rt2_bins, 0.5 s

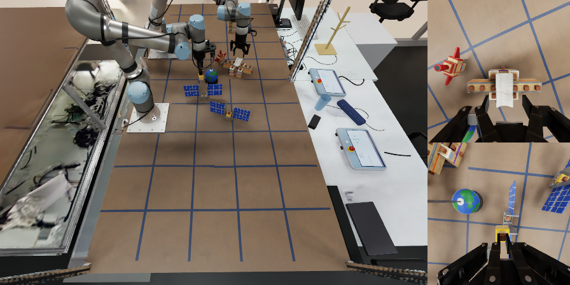R 347 -159 195, 0 0 -100, 10 -100 0, 13. L 615 68 151, 1 1 -100, 92 -38 1, 68. Camera 434 -1131 991, -1 49 -87, 100 -1 -1

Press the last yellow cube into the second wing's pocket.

0 127 128 128 128 128 128 255 128 128 128 128 128 128 59
